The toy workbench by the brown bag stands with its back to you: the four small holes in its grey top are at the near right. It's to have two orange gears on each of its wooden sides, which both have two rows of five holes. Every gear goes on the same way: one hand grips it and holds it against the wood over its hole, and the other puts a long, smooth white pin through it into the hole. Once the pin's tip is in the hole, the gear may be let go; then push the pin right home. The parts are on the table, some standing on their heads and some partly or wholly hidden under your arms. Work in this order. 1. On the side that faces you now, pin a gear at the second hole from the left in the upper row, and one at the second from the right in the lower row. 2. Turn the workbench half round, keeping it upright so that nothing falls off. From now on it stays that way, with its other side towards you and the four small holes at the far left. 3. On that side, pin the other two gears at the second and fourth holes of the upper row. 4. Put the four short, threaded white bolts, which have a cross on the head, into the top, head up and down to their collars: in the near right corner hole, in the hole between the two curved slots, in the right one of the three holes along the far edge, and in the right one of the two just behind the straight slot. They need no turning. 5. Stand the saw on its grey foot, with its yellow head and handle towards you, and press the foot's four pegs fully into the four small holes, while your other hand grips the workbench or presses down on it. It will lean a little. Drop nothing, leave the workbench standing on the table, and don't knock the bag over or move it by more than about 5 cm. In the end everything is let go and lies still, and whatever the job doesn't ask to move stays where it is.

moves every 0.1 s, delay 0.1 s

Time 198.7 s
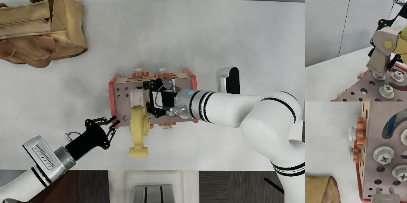C597 R493658234437578501513511401036e571600188 L478665217572549549563483424009e386590150

R482504500498502506490 L496502498508507504500
R485505499499501504490 L498504499506505503500
R485507501499501504490 L498507498506506503500
R487506499499501503490 L499506497504505502500
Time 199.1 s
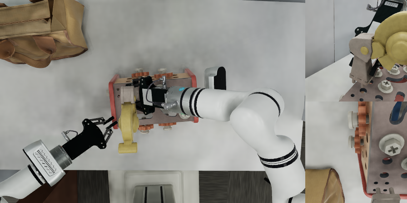C597 R486661235431573501509510401036e567603188 L476667217574547548555497417009e386591150

R489504499 L502505499502502500500
R492505499499500502490 L503508499
R493505499 L502509498
R493503499 L501506498
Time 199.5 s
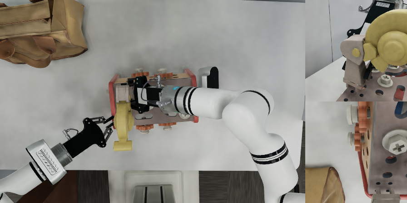C597 R483663235430571501508509401036e565604187 L475670217575547547553500415009e387593151

R493502499 L501504498
R494503499 L501503498
R494504499 L501503498
R494504499 L501503499
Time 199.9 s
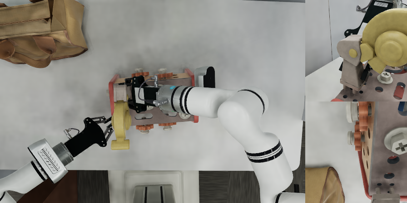C597 R481665235430571501508509401036e563604187 L475672216575547547553500415009e388594151

R495502499 L501502499
R497501499 L501502498
R497500499 L500502498
R497499499 L500502498
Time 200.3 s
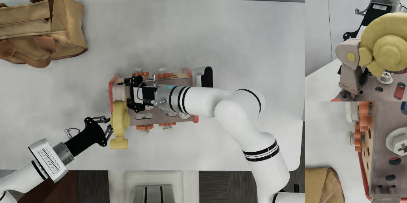C597 R480666235430571500508509401036e562605187 L476672216575546547553500415009e388595151

R498499499 L500502498
R498499499 L500502498
L500502499
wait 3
R500501499
R500502497501498500490
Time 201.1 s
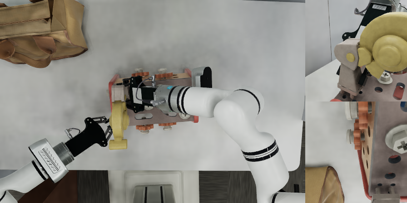C597 R479666235429571500508509401036e561605187 L476672216575546547553500415009e388595151

R500502497
R500502496500498500490
R501502497
hold
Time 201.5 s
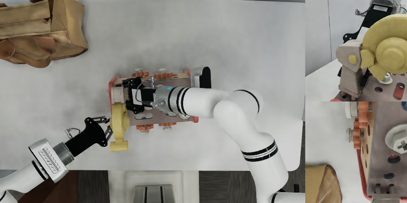C597 R479666234429570499511510401036e561605187 L476672216575546547553500415009e388595151

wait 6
R499500500
R499500500500500499490
R499501500
R500503500
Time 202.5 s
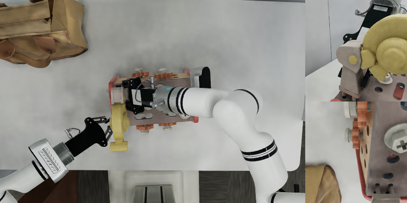C597 R479666234429571499511510401036e561605187 L476672216575546547553500415009e388595151

R501504500
R500503500
R500502501
R500502501
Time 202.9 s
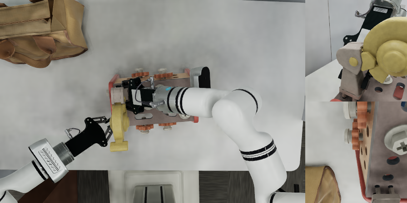C597 R479667234429571499511509401036e561605187 L476672216575546547553500415009e388595151

hold
hold
R501502500
R501502499
R501502499
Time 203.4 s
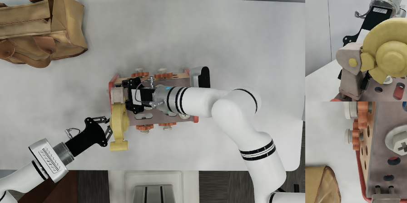C597 R479667234429571499511510401036e560605187 L476672216575546547553500415009e388595151

R501502499
R501503500
R502503500
R501503500
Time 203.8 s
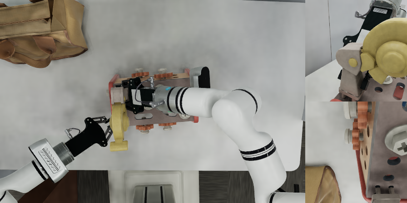C597 R479667234429570499511510401036e561605187 L476672216575546547553500415009e388595151

R501503500
R501504500
R502505499
R502508499
